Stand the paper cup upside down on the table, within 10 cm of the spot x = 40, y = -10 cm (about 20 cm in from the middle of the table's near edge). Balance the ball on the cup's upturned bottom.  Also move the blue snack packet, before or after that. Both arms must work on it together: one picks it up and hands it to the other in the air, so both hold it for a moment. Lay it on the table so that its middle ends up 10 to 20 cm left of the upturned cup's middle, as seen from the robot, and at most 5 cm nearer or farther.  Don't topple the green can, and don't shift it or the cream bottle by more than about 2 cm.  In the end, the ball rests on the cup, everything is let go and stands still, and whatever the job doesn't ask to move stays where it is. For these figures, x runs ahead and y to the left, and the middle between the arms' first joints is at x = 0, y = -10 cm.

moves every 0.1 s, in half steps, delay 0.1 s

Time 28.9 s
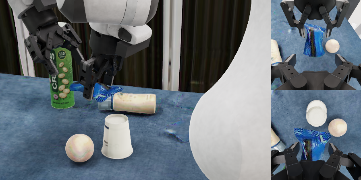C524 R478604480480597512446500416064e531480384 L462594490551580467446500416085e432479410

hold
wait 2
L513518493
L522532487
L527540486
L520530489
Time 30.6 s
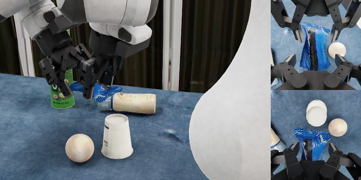C524 R478604480480597512446500416064e531480384 L470606486551580467446500416081e435481413

L498498500500500500460
L500498498500500500460
L500498500500500500460
L500500500500500500460
L502500500500500500460
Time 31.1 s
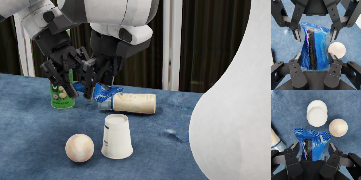C524 R478604480480597513446500416064e531480384 L470606486551580467446500416056e435481413

L502500500500500500460
hold
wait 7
R500498500500500500521
R500498500500500500521
R500498500500500500521
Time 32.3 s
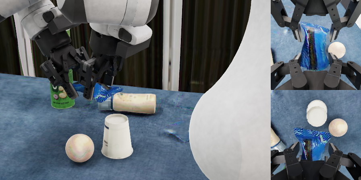C524 R478604480480597513446500416071e531480383 L470606486551579467446500416056e435481413

R502498500500500498515
R509480496500500498506
R514460497
R511454487500494498500 L474518502500504502490
R508468480497490495500 L449536503503510503490
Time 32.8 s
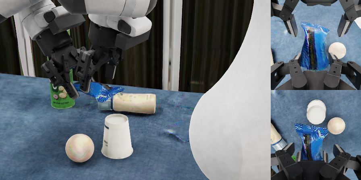C524 R478597479480597512447500415085e532479381 L469606486550580467445500416056e435481414

R505492487499492496500 L455532502503508503490
R495516489499490494500 L460526503502508502490
R488534484499486494500 L456526504503510503490
R481546478498482492500 L435540505503512505490
R488530491501488496500 L454528504500508502490
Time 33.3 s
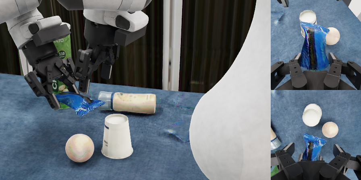C524 R475600473484598508458500409085e531478379 L455616487545582465439500421056e435484419

R492522481501488494500 L464524504502508502490
R487520470500484492500 L456530504503510503490
R478524460498482492500 L441542501503510505490
R482530467498484492500 L463546498503510503490
R493534479498484492500 L490542500503510503490
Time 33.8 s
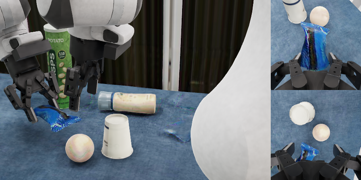C524 R470605466488599505470501404085e529479380 L444625487540584464433500426056e435489425

R496536482498484492500 L502542498501508504490
R493524489499490496500 L498530500
R498518498502492498500 L496518501
R502522500502492498500 L500510502502502500490
R502526502499492496500 L502514500
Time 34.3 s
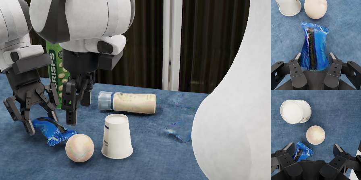C524 R469612462492600503480501402085e527480382 L444632487537585463430499429056e437492429

R502522502499494496500 L502514502
R501516504500494498500 L500512500
R502516502500494498500 L500510502
R502518500500494498500 L502510502
R500514502 L502508502
